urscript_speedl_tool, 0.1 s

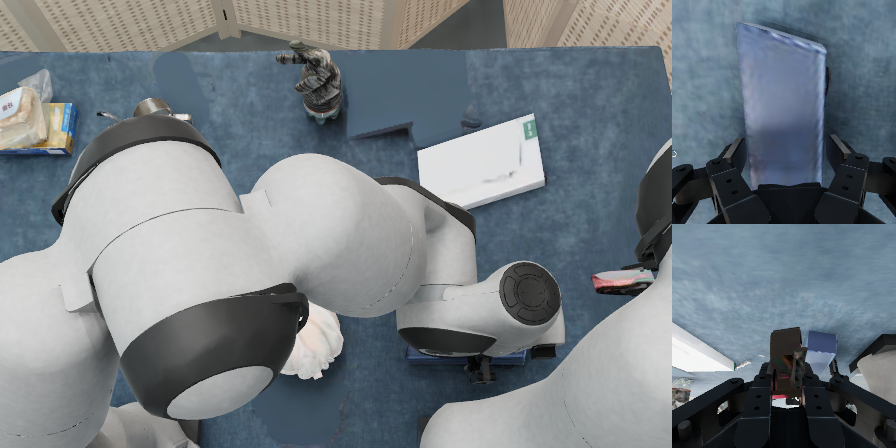R 429 894 231, -71 70 -1, 1 0 -100, 16. L 207 994 159, 0 100 0, 1 0 -100, 70. Camera 1017, 0 94 33, 100 0 0

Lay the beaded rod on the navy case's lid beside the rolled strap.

speedl(in_tool([-0.138, 0.087, 0.154, 0.00, 0.00, 0.00]), a=5) # right
rq_move(254) # right
speedl(in_tool([0.004, -0.001, -0.117, 0.00, 0.00, 0.00]), a=5) # left
rq_move(38) # left
